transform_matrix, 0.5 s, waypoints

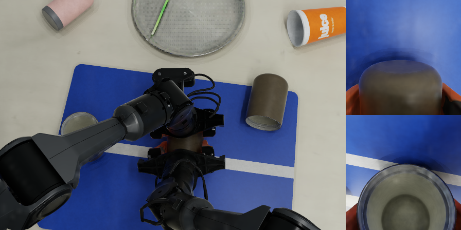R 299 -33 43, 70 -6 -72, -9 98 -17, 75. L 342 -29 43, 17 -13 -98, 8 -99 15, 75. Camera -12 -42 993, 37 4 -93, 11 -99 0
right matrix: -0.711 -0.093 0.697 0.299 -0.184 0.981 -0.056 -0.033 -0.678 -0.168 -0.715 0.043; gripper: 0.075
left matrix: 0.982 0.082 0.170 0.342 0.106 -0.985 -0.134 -0.029 0.156 0.149 -0.976 0.043; gripper: 0.075

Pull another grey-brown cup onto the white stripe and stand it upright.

right matrix: -0.708 -0.101 0.699 0.277 -0.161 0.987 -0.021 -0.032 -0.687 -0.127 -0.715 0.047; gripper: 0.060
left matrix: 0.980 0.099 0.172 0.320 0.115 -0.989 -0.088 -0.026 0.162 0.106 -0.981 0.046; gripper: 0.060
